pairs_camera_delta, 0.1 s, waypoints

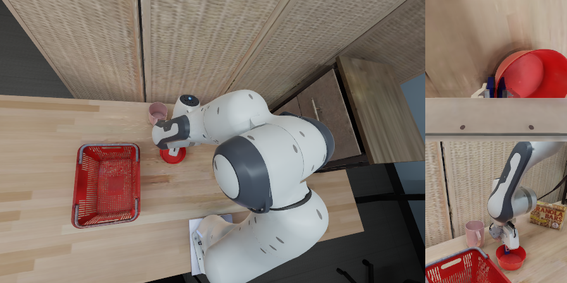R -178 7 874, -33 50 80, -9 83 -56, 2. Camera 868, 30 -30 -91

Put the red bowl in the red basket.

position x=+8 y=-11 z=-31 rotation rx=+0.2 ry=+0.0 rz=+0.1 grip=-2
